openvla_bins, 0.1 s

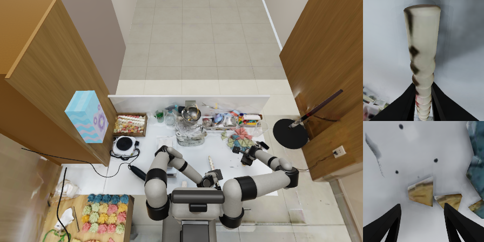R 437 271 1330, 0 51 86, 47 -76 45, 50. L 221 357 1307, 19 10 98, -94 31 15, 18. Camera 1346, -1 -50 -86

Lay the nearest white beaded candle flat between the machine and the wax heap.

128 128 128 128 128 128 142 129 128 130 128 127 127 36
